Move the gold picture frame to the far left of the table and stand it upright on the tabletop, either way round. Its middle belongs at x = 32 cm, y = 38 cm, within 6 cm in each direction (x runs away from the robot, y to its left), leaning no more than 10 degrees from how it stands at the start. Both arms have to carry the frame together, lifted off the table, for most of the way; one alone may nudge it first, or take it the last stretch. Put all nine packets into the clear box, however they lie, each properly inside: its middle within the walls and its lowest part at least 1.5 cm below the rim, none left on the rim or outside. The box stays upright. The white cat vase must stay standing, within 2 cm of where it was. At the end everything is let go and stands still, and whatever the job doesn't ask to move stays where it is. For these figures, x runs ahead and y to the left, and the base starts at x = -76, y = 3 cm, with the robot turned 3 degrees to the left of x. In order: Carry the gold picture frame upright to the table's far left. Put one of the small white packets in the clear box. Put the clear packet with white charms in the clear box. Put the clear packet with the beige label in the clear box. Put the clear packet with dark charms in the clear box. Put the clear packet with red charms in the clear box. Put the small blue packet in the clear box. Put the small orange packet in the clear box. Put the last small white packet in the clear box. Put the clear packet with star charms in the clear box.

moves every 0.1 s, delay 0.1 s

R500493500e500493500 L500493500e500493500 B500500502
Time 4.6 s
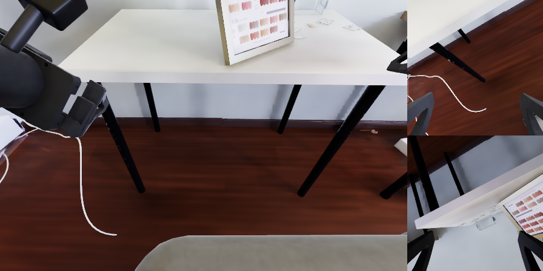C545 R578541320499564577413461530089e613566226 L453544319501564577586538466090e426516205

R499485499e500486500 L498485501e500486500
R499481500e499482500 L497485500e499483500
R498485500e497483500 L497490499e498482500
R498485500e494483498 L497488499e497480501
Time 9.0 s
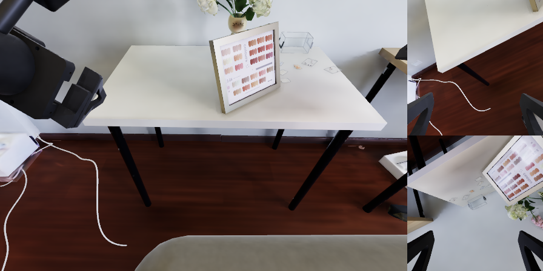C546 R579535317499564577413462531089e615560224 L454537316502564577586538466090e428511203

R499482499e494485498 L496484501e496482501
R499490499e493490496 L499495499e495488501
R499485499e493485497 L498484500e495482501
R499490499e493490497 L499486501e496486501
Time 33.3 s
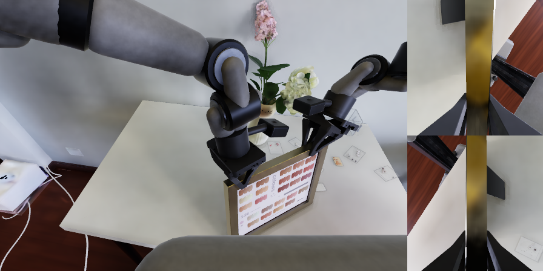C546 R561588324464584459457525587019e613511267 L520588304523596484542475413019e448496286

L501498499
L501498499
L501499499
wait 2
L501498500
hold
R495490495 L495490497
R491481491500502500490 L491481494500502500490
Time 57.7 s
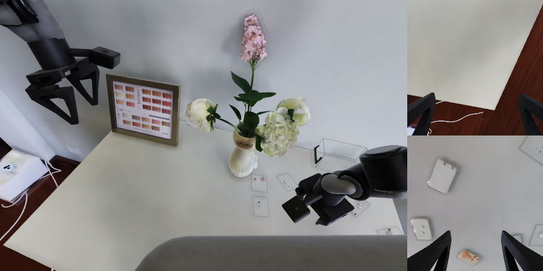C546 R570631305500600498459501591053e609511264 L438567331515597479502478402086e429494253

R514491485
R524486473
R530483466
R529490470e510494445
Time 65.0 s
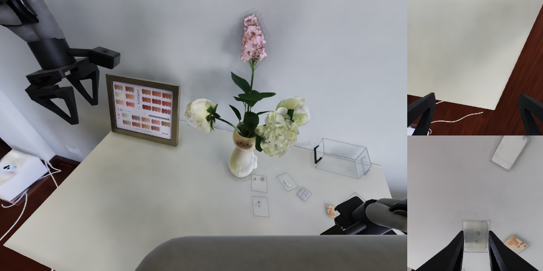C546 R585631289499600499458501591025e615510244 L438567331515597479502478402086e429494253

R522488547502485498490
R526483559503480498490
R529482564504479497490
R527483563503478498490
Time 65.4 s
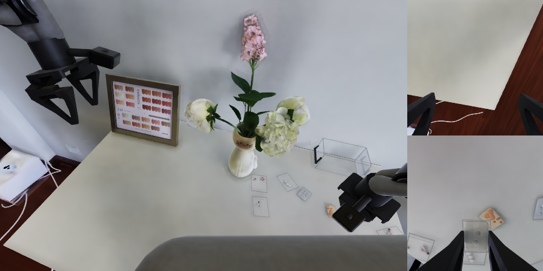C546 R595626309502600502437500578025e614511252 L438567331515597479502478402086e429494253

R526484564502478498490
R526483565502478499490
R523485562502478500490
R523486562502478500490
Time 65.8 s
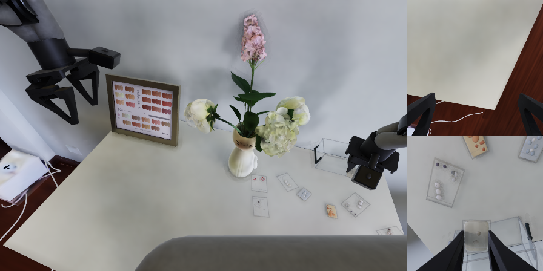C546 R608618335505600505416501554025e611515266 L438567331515597479502478402086e429494253

R518491554502481500490
R511497545501485500490
R501510524500491501490
R496521510500496502490
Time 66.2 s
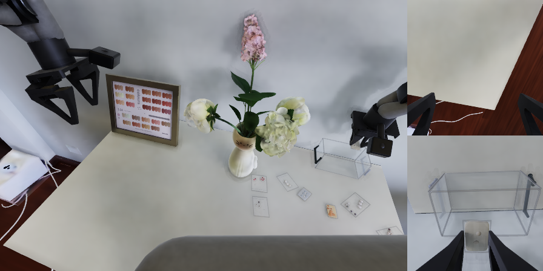C546 R616616354506599509406503535025e607522280 L438567331515597479502478402086e429494253

R494515502
R500505502
R498497505
R498496505
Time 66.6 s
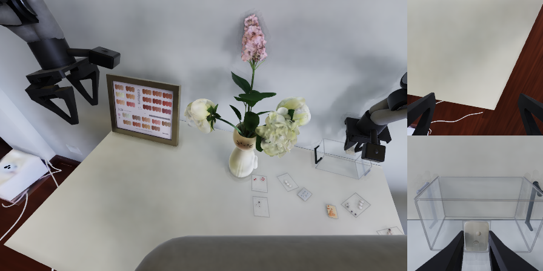C546 R615621352505600506406502534025e606525283 L438567331515597479502478402086e429494253

R498496505
R498496505
R499497504
R499498502
hold
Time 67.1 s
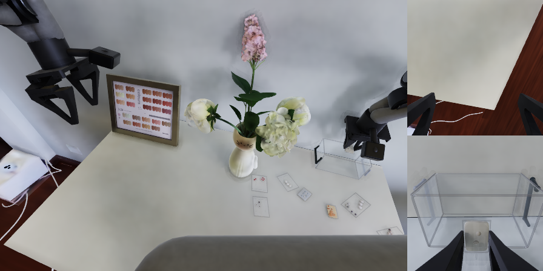C546 R615621353504600507406501534025e606526283 L438567331515597479502478402086e429494253

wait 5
R499508501
R499518503
R499531501
R498540496
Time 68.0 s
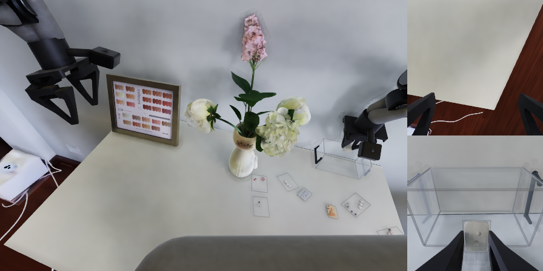C546 R615625355504599509406501534025e605529285 L438567331515597479502478402086e429494253

R497534495
R498524497
R499511499499500500514
R500503500500500500513
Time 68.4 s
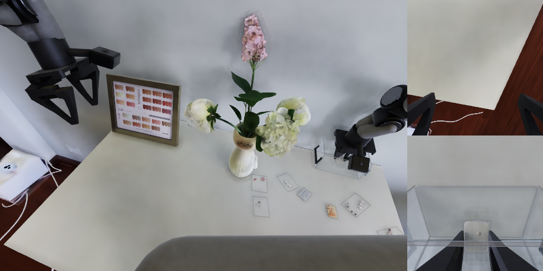C546 R615636354504600508406501534027e603535287 L438567331515597479502478402086e429494253

R500500499500500500510
hold
hold
R499500498
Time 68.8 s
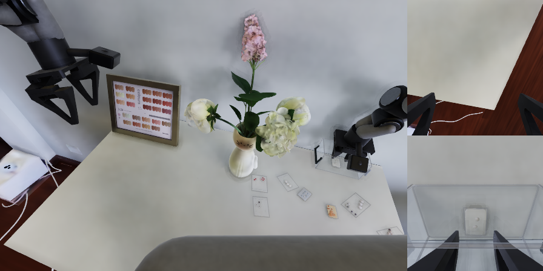C546 R614636354504600508406501534036e603535288 L438567331515597479502478402086e429494253

hold
hold
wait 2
R501484500
R501470500
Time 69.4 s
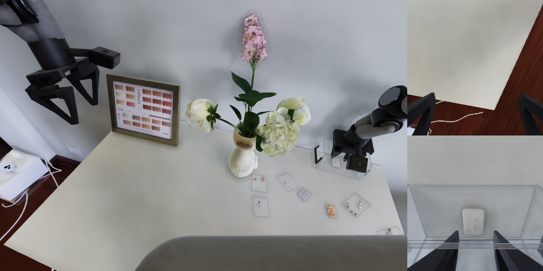C546 R614636354503600508406500533036e603534287 L438567331515597479502478402086e429494253

R499448499500499499500
R498435498501498499500
R475456487505487500510
R455483477508477499510
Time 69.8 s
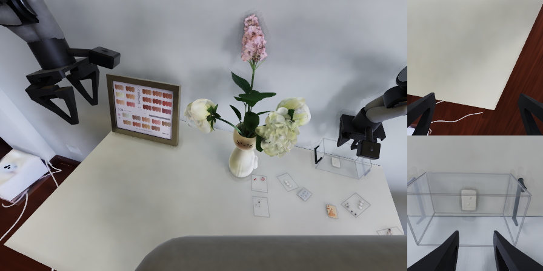C546 R610617354503599511404499529038e606524282 L438567331515597479502478402086e429494253

R441509465507472500515
R441513468508473501510
R443509473510474501514
R445510473509474500510
